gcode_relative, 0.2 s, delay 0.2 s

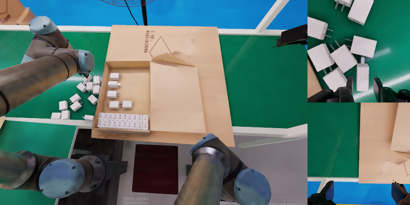R 378 -362 427, 51 -1 -86, 0 100 -1, 87. L 480 402 66, 0 0 -100, 38 93 0, 34. Camera 70 -8 750, 36 4 -93, 5 -100 -2

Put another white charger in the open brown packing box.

T1 G91 G1 X0.0 Y0.0 Z0.0 A0.0 B0.0 C0.0 S87.6
T2 G91 G1 X0.0 Y0.0 Z-11.9
